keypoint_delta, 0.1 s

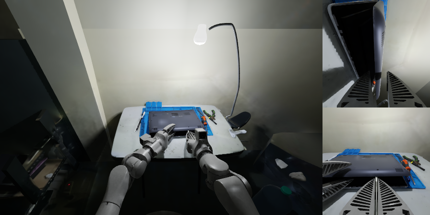R 168 572 529, -6 41 91, 100 0 6, 4. L 74 564 562, 55 20 81, -1 -97 24, 43. Base. Camera 624, 0 58 81, 100 0 0

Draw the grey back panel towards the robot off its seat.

R500500500505500500496500500 L501501501499495502499503499 B500500500
